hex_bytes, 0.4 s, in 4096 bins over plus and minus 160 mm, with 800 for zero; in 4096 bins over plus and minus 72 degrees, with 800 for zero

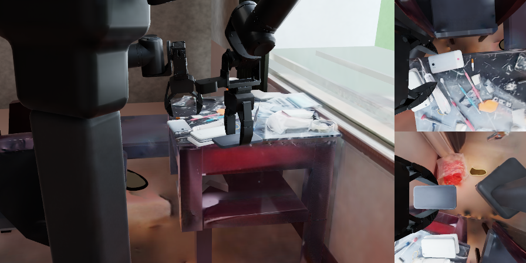R 112 414 1054, 0 100 0, -38 0 92, 71. L -45 431 1337, 7 99 12, 100 -7 4, 80. Camera 484, 0 34 94, 100 0 0

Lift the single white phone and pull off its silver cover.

80080080080080080061389376784A84B7A773D265
